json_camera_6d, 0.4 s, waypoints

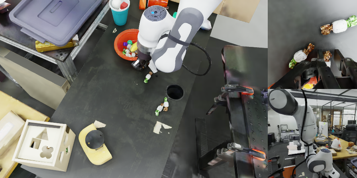R 40 -102 1001, -8 39 92, -73 60 -32, 26. Camera 868, 1 -45 -89
{"arm": {"position": [0.040, -0.102, 1.001], "rotation": [0.679, 0.695, -0.237, -0.730, 0.604, -0.319], "gripper": 0.026}}

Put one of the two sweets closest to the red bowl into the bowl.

{"arm": {"position": [0.039, -0.101, 1.007], "rotation": [0.672, 0.704, -0.230, -0.736, 0.601, -0.311], "gripper": 0.026}}
